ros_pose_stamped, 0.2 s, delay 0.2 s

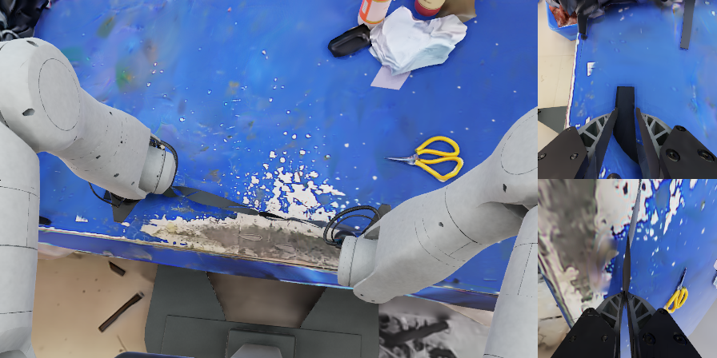R 306 -235 28, 38 -27 -89, 91 -5 40, 3. L 341 326 17, 3 41 -91, 100 -6 0, 32. Camera 121 -17 902, 31 3 -95, 10 -100 0
right_pose: {position: {x: 0.3062, y: -0.2348, z: 0.0276}, orientation: {x: 0.722, y: 0.650, z: 0.053, w: 0.232}}
right_gripper: {position: 0.0035}
left_pose: {position: {x: 0.3406, y: 0.3263, z: 0.0167}, orientation: {x: -0.710, y: -0.671, z: -0.155, w: 0.144}}
left_gripper: {position: 0.0325}

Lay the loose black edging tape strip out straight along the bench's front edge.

right_pose: {position: {x: 0.3055, y: -0.2377, z: 0.0274}, orientation: {x: 0.722, y: 0.649, z: 0.049, w: 0.234}}
right_gripper: {position: 0.0000}
left_pose: {position: {x: 0.3402, y: 0.3299, z: 0.0177}, orientation: {x: -0.708, y: -0.673, z: -0.157, w: 0.147}}
left_gripper: {position: 0.0000}
